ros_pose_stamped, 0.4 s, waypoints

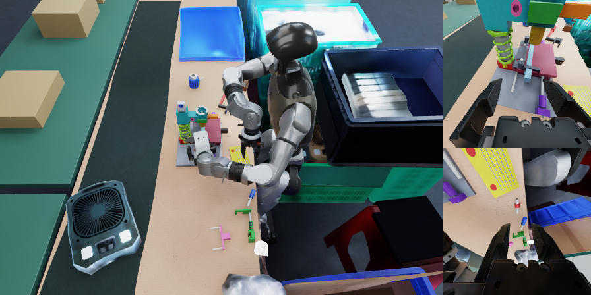R 130 130 112, -1 25 -97, -96 25 8, 33. L 305 54 87, 15 -86 -49, -99 -17 -1, 69. Camera 260 737 948, -3 -61 -79, -100 5 0
right_pose: {position: {x: 0.1301, y: 0.1304, z: 0.1116}, orientation: {x: -0.603, y: 0.787, z: 0.105, w: 0.072}}
right_gripper: {position: 0.0335}
left_pose: {position: {x: 0.3050, y: 0.0535, z: 0.0874}, orientation: {x: 0.659, y: -0.558, z: 0.388, w: 0.323}}
left_gripper: {position: 0.0695}

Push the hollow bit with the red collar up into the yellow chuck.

right_pose: {position: {x: 0.1304, y: 0.1460, z: 0.0558}, orientation: {x: -0.634, y: 0.763, z: 0.085, w: 0.095}}
right_gripper: {position: 0.0348}
left_pose: {position: {x: 0.3050, y: 0.0534, z: 0.0874}, orientation: {x: 0.659, y: -0.557, z: 0.387, w: 0.324}}
left_gripper: {position: 0.0703}
